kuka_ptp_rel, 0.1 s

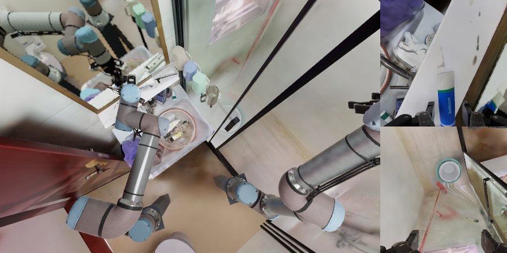R joints -140 -101 -21 -131 111 -47, 262 -674 842, 46 1 -89, -2 100 1, 87. L joints 58 -72 74 -106 -70 18, 695 131 475, 39 16 -91, 65 65 39, 43. Camera 228 -50 1459, 20 -7 -98, -31 -95 0

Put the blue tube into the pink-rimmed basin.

L: PTP_REL {A1 0.00, A2 -0.08, A3 0.16, A4 -0.20, A5 0.00, A6 -0.04}
L: GRIP(3.2)
